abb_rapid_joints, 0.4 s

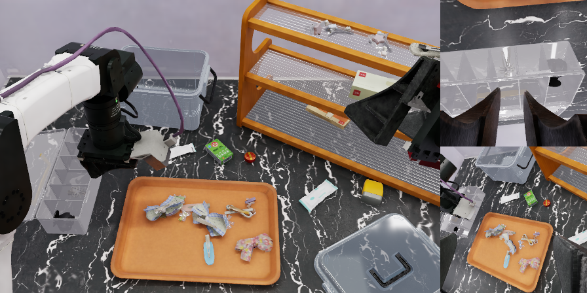R joints 5 47 63 -30 -21 27, 261 -205 362, 88 43 -21, 28 -82 -49, 92. L joints -17 119 102 -77 -1 79, 369 231 102, -6 4 -100, -99 10 6, 21. Camera -115 -3 734, 65 0 -76, 1 -100 0
T_ROB_R: MoveAbsJ [4.9,46.9,63.4,-29.8,-21.1,26.5], vmax, fine, tool0;
T_ROB_R: g_MoveTo 92.2;
T_ROB_L: MoveAbsJ [-17.3,118.7,101.8,-77.3,-1.2,78.6], vmax, fine, tool0;
T_ROB_L: g_MoveTo 21.0;

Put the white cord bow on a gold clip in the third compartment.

T_ROB_L: MoveAbsJ [-22.7,118.6,105.3,-77.0,5.5,74.7], vmax, fine, tool0;
T_ROB_L: g_MoveTo 22.3;
